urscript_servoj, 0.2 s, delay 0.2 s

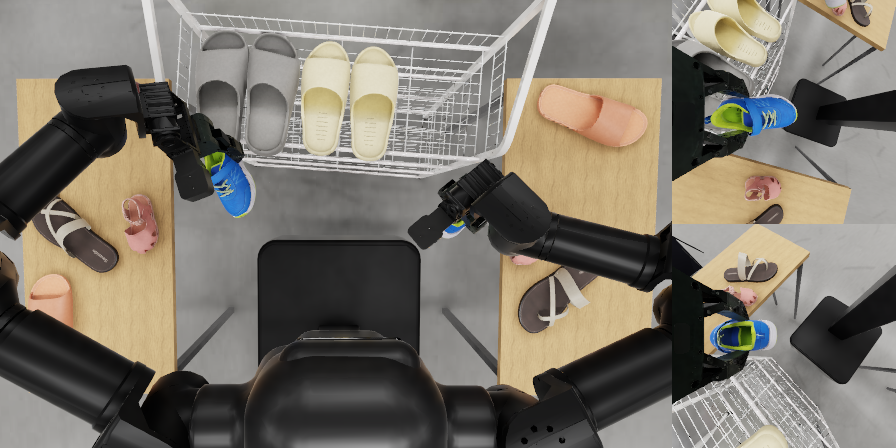R joints -81 -65 110 -136 12 33 83, 266 -246 106, -19 -14 -97, 74 63 -24, 50. L joints -107 54 -132 -94 7 -39 -63, 359 245 146, -26 -14 -96, -35 93 -4, 60. Camera 301 7 1109, -6 1 -100, 1 -100 -1
servoj([-1.4057, -1.1392, 1.9222, -2.3758, 0.2111, 0.5803, 1.4513]) # right
rq_move(121) # right
servoj([-1.8654, 0.9405, -2.3117, -1.6464, 0.1302, -0.6801, -1.0999]) # left
rq_move(93) # left

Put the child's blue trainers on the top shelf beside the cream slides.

servoj([-1.4387, -1.0644, 1.9203, -2.3056, 0.2741, 0.2921, 1.4006]) # right
rq_move(163) # right
servoj([-1.8151, 0.8964, -2.2475, -1.7151, 0.3596, -0.3301, -1.1214]) # left
rq_move(165) # left
